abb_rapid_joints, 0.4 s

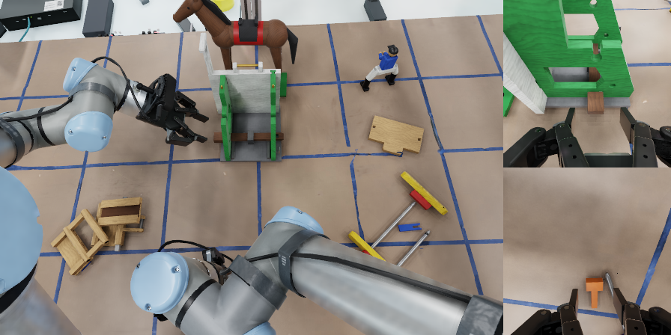R joints 142 -73 115 -126 -99 -48, 226 70 52, 4 -18 -98, 98 20 1, 45. L joints -83 -121 -102 -56 46 103, 608 135 70, -2 -71 -70, -100 3 1, 56. Camera 175 -20 791, 40 4 -91, -2 -100 -5
T_ROB_R: MoveAbsJ [142.4,-72.9,115.2,-126.2,-98.9,-48.2], vmax, fine, tool0;
T_ROB_R: g_MoveTo 44.8;
T_ROB_L: MoveAbsJ [-82.5,-120.6,-102.5,-56.3,45.5,102.7], vmax, fine, tool0;
T_ROB_L: g_MoveTo 55.7;

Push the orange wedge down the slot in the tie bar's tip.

T_ROB_R: MoveAbsJ [141.9,-71.3,116.5,-129.1,-99.0,-48.7], vmax, fine, tool0;
T_ROB_R: g_MoveTo 45.3;
T_ROB_L: g_MoveTo 55.9;
